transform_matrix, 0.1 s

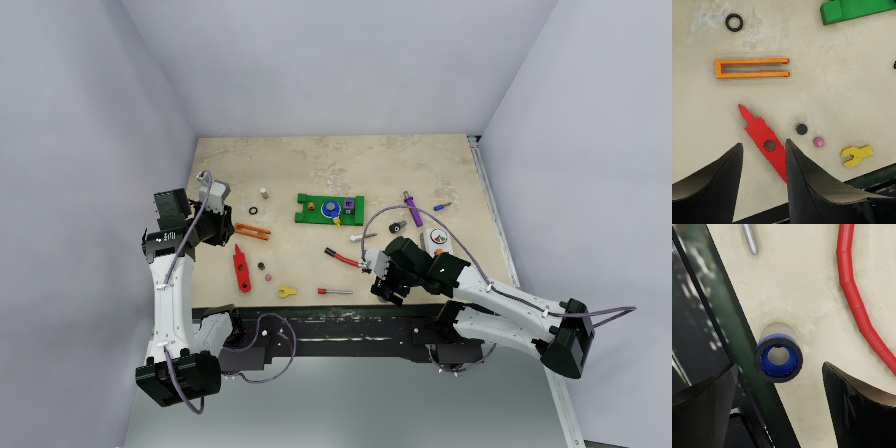R 111 -134 93, 18 50 -85, 95 -32 1, 66. L 238 303 216, 67 -25 -70, -34 -94 1, 33. Camera -163 8 966, 48 0 -88, -1 -100 -1
right matrix: 0.268 0.946 0.182 0.111 0.802 -0.324 0.502 -0.134 0.534 0.012 -0.846 0.093; gripper: 0.066
left matrix: 0.656 -0.342 0.673 0.238 -0.233 -0.940 -0.250 0.303 0.718 0.007 -0.696 0.216; gripper: 0.033

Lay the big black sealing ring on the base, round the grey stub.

right matrix: 0.277 0.944 0.181 0.111 0.804 -0.331 0.494 -0.134 0.526 0.009 -0.850 0.089
